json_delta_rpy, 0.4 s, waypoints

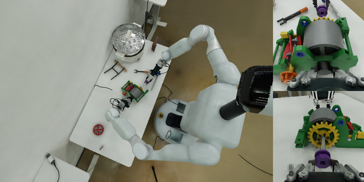R 447 -187 49, 28 82 -50, 94 -34 -2, 32. L 527 15 51, -22 -67 -71, -93 37 -7, 28. Camera 390 213 1336, 9 -21 -97, -93 -37 0

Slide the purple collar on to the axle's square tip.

{"right": {"position": {"x": 3.7, "y": 9.1, "z": -5.1}, "rotation": {"roll": 1.3, "pitch": 1.4, "yaw": -1.4}, "grip": 0.00}, "left": {"position": {"x": -0.1, "y": -0.1, "z": 0.0}, "grip": 0.00}}
